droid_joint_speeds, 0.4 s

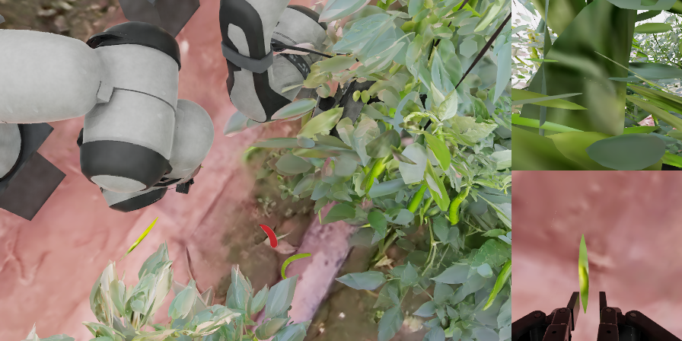R joints 29 80 -3 -124 -34 211 -145, 248 -24 26, -8 23 -97, -40 88 25, 25. L joints -27 34 8 -135 157 96 -156, 662 146 490, 99 4 11, 8 -91 -41, 9. Camera 566 -231 1431, -13 19 -97, 82 57 0

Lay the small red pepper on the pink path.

[-0.11, -0.26, 0.03, -0.14, -0.09, -0.19, 0.12, 0.60, 0.00, 0.00, 0.00, 0.00, 0.00, 0.00, 0.00, 1.00]
